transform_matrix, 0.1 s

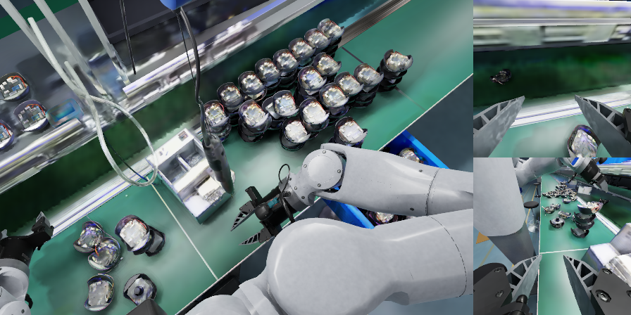R 136 -183 137, 11 83 -55, 99 -13 1, 34. L 453 193 143, 79 -13 -59, -15 -99 1, 83. Camera 45 -114 841, 32 -24 -92, -61 -79 -1
right matrix: 0.062 0.992 0.113 0.136 0.543 -0.128 0.830 -0.183 0.837 0.010 -0.547 0.137; gripper: 0.034
left matrix: 0.590 -0.147 0.794 0.453 -0.077 -0.989 -0.125 0.193 0.804 0.013 -0.595 0.143; gripper: 0.083

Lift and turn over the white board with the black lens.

right matrix: 0.088 0.987 0.138 0.135 0.534 -0.164 0.830 -0.117 0.841 0.001 -0.541 0.126
